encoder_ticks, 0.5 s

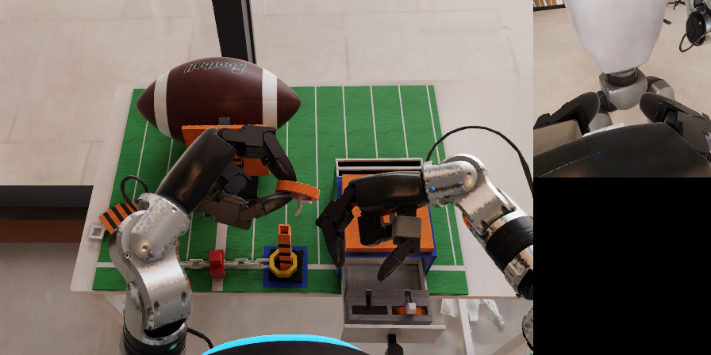R joints -51 -51 57 29 42 -21 62, 231 -86 171, -89 35 -29, 38 92 -5, 39, tips -14 60 130, -15 107 127, -48 44 59. L joints -33 3 -10 -40 41 56 -54, 275 -6 283, -14 -90 -41, 91 -28 31, 9, tips 6 79 121, 8 95 127, 47 44 55. Camera 3 -6 757, 52 3 -85, -3 -100 -5
1471,1471,2701,2383,2532,1807,2749,39,-14,60,130,-15,107,127,-48,44,59,1674,2084,1939,1589,2519,2684,1437,9,6,79,121,8,95,127,47,44,55

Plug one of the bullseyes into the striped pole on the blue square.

1499,1412,2685,2333,2399,1660,2654,37,-14,60,130,-15,107,127,-48,44,59,1717,2130,1847,1682,2608,2709,1462,0,7,79,121,8,95,127,47,44,55
